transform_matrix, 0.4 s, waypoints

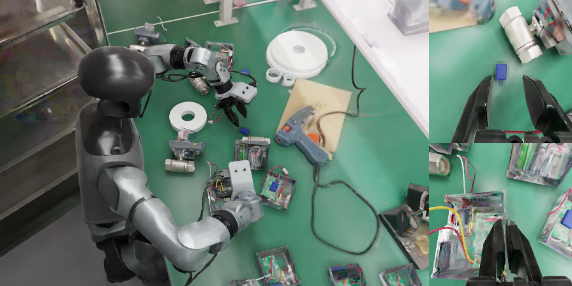R 263 -101 53, 8 67 -73, 99 -14 -2, 2. L 342 114 57, 32 -44 -84, -77 -64 4, 34. Camera 74 -572 972, 15 56 -82, 96 -27 0
right matrix: 0.116 0.990 0.080 0.263 0.725 -0.139 0.674 -0.101 0.679 -0.020 -0.734 0.053; gripper: 0.002
left matrix: 0.554 -0.768 0.321 0.342 -0.633 -0.640 -0.436 0.114 0.541 0.039 -0.840 0.057; gripper: 0.034

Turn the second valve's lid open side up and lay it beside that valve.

right gripper: 0.000
left matrix: 0.574 -0.760 0.305 0.340 -0.658 -0.650 -0.380 0.130 0.487 0.018 -0.873 0.050
